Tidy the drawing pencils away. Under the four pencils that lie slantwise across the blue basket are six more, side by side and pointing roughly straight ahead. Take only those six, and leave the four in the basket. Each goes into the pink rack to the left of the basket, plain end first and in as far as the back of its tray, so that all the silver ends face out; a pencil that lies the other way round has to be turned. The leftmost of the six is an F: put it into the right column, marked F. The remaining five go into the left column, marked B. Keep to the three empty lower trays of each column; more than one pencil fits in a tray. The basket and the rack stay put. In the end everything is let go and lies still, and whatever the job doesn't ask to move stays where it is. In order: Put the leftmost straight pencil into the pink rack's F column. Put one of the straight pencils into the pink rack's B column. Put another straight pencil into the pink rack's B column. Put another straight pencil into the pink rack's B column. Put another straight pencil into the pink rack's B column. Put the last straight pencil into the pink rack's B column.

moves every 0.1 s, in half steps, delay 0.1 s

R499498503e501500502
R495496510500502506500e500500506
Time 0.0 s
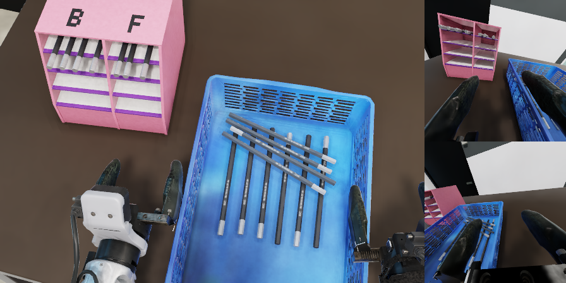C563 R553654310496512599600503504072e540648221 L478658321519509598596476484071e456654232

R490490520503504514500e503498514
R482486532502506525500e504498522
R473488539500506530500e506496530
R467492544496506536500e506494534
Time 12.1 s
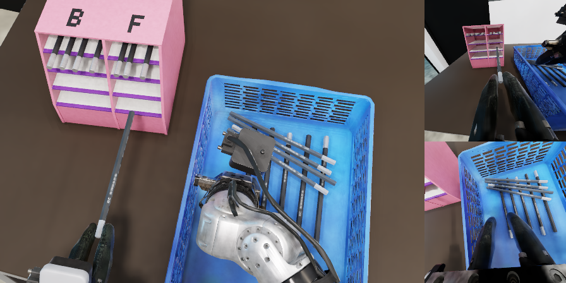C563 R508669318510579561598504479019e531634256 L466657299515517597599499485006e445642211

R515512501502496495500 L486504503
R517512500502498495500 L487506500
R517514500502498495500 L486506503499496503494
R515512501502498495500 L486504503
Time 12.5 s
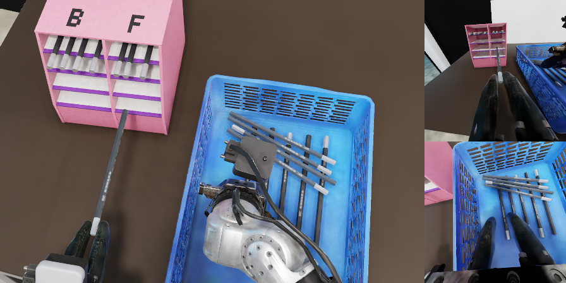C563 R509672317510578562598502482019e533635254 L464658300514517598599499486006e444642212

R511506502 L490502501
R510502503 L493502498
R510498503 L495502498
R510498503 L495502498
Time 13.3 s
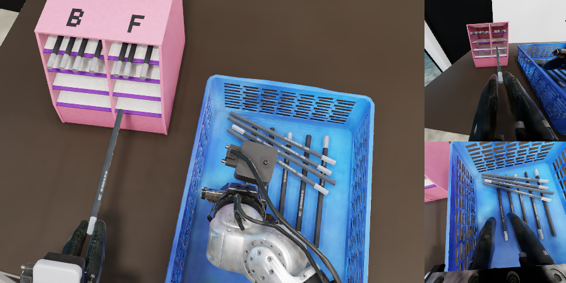C563 R510673317510577562599501484019e533635254 L463658301513517598599500487006e444642212

R505500502
hold
hold
hold
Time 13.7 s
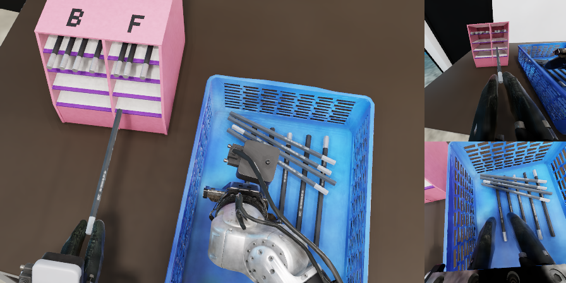C563 R511673317511577562599500483019e534635254 L463658301513517598599500487006e444642212

hold
R501520502 L502502506500498500494
R501544504501498497500 L505506513500496500494
R503552501 L507506525
R497548499 L507508532496498501494
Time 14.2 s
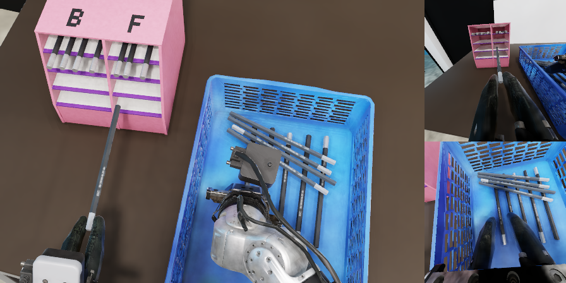C563 R512677318511577563599500483019e533636254 L463658302511517598599499489006e445643214

R495536498 L506508536
R497530497 L503508539
R497522497 L502510542494500500494
R497518497 L503510544494500500494
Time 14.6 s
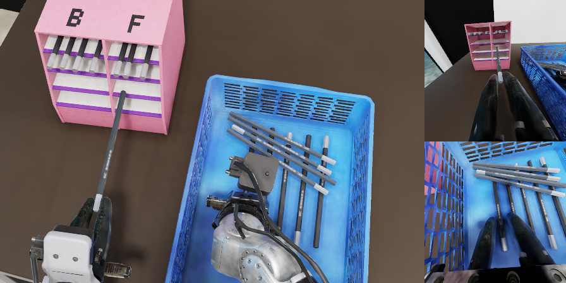C563 R512683318511577563599499483019e532636253 L464658309511518598599500489006e446647220

R494512496498498501481 L505510556494500500494
R495510493497498499481 L505512568492500501494
R493510492496496499494 L506512576492498503494
R491508493496496499494 L504514577491498503494
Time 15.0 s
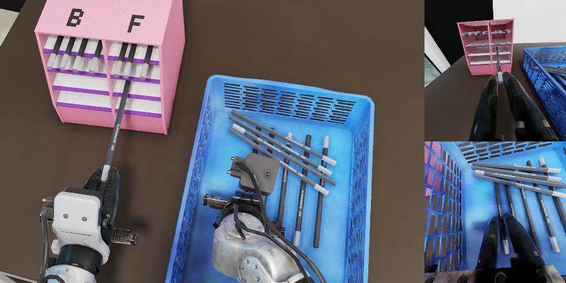C563 R512683319512576564598499482007e531636253 L466659320511520597599500488006e446651231

R492510490496496499494 L502512561492498501494
R492502490 L503512563494500500494
R493494492 L506510570
R494490494 L505508562496500501494
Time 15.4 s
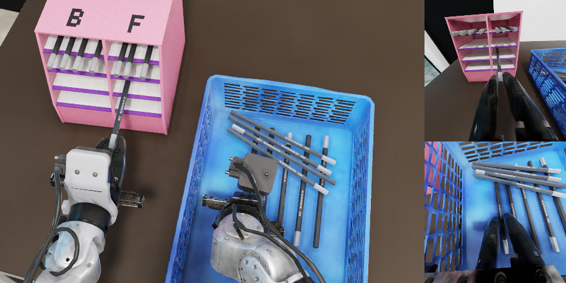C563 R512683318512576564599498483007e531636254 L467660332511523597599500489006e449653244

R497474497482500504494 L503508556
R501456502467502508494 L505506557
R501450502457502511494 L505504549
R501456496451502511494 L502504535
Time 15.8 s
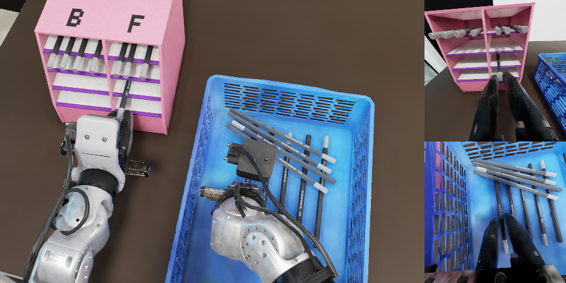C563 R511678319510583554599498485007e531633257 L468662342511525596599499489006e451652253

R494472466469506521494 L499502522
R491484438487512530494 L499500515
R482476460514510527494 L499500509
R481458500528506513494 L500500506
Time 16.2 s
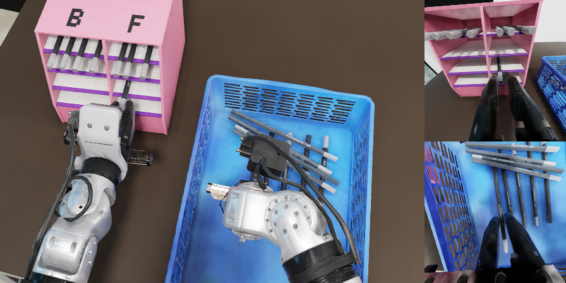C563 R511675311502593538598507480007e532631258 L468662345511525596599499489006e452651257

R492466526535510503494 L500500506
R500480530535512498494 L500498506
R504488528535512498494 L500500506501500502514
R502492525537512502494 L499500504501500502509
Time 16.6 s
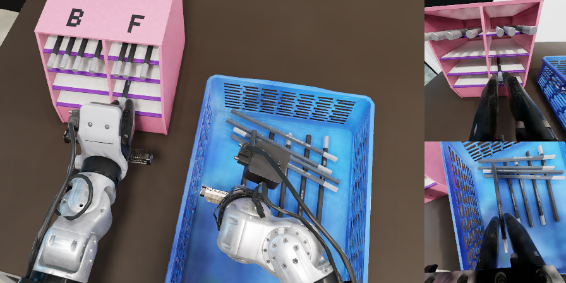C563 R508672313500585553596514477007e533637252 L468662346511525596599500489007e452651257

R504492518537512504494 L499498504500500500505
R505488513537510508494 L501490504
R503484508536508511494 L501490496
R503482501535506515494 L502486487
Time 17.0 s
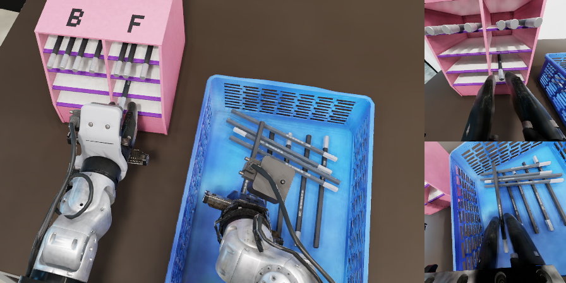C563 R509673314502574568594522474007e534641246 L468663345511527596599500489015e452651257

R504476494534506518494 L504482464506502498500
R507470491531506521494 L509480448505504496500
R509464490528506524494 L532474440506510494509
R511462490522504526494 L555470440507516489509
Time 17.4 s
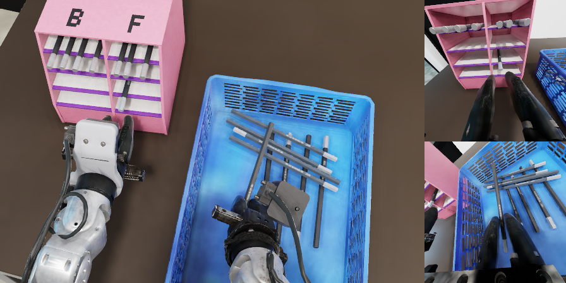C563 R511672312497562579590536475007e537645238 L468663339511526596599501488017e450652251

R508466493517504519494 L552474454507516489505
R509464497512504521494 L552476456507516489500
R512462498509506525494 L559476450506520487500
R514464497507506525494 L559476450504520488500
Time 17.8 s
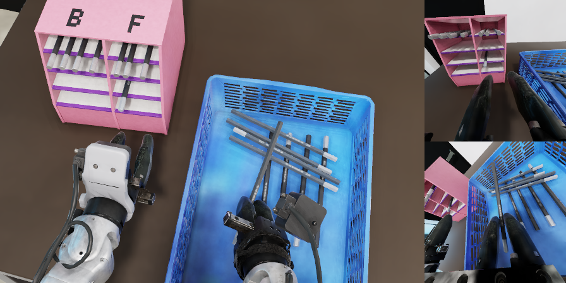C563 R512667310492554584585548477007e539646233 L475659330520523595598497480023e450653244

R510458503504506524494 L560472447504520488500
R507454508502506525494 L562474442504520488500
R508456510502504523494 L557476444502520489500
R500450517500506523494 L557472444504520488500
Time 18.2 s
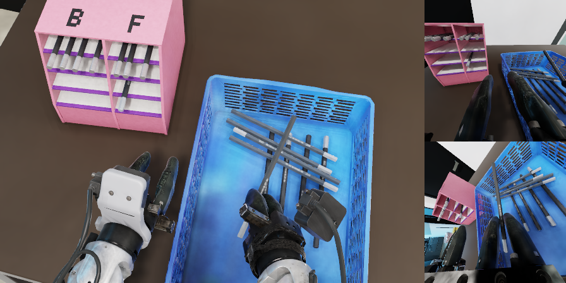C563 R514661311487552585576560475007e540646232 L484656320532520593595492469023e450653238

R493448524500506523494 L555472445502520489500
R492450524499508522494 L553476445502518489500
R498470513499506515494 L536480464501512491500
R496480512498506511494 L529484468502510493500
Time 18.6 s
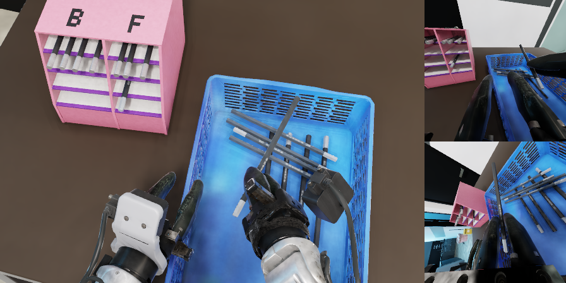C563 R513653315483550585567569473007e539645236 L492652312542518589591488460023e449653233

R493482515497508510494 L527484469500510494500
R491480516497508510494 L527488467500510494500
R494484513496506508494 L524488472500508494500
R497486510496506506494 L520490478500508494500
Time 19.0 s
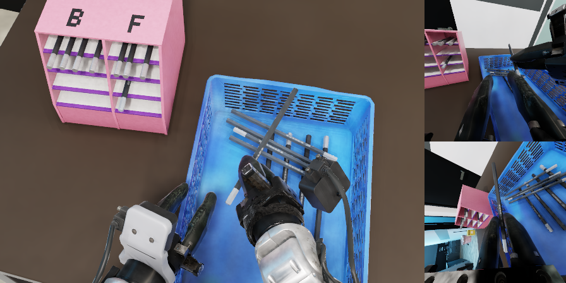C563 R511651317483551584563571469007e536645240 L496651308547517587588486455023e449652231

R495488510498504505494 L519488481500506494500
R494488508498504507494 L517490481501506496500
R496488508498504507494 L516492479501506496500
R494486508500504506494 L514494480501506496500
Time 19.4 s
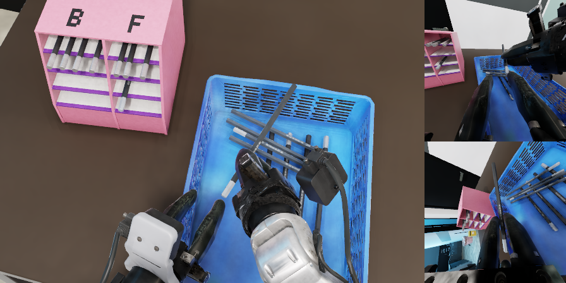C563 R510649318484552584561572467007e535644242 L498649305550516585587484453023e449652230

R496490508 L512492485501504496500
R499492504 L509494490
R501494504 L506496494
R501492502 L504498494
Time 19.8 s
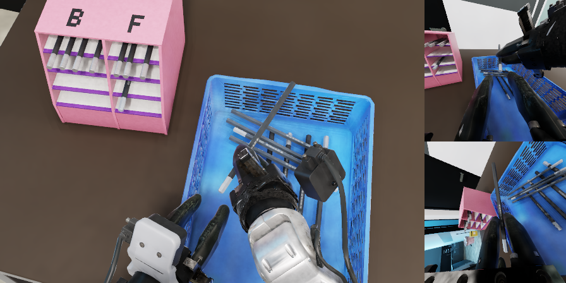C563 R509648319484552584559573466007e534643243 L499649304551515585586484451023e449652229

R501494502 L504498494
R501492502 L504498494
R501492502 L504496494
R498494501 L503498497
hold
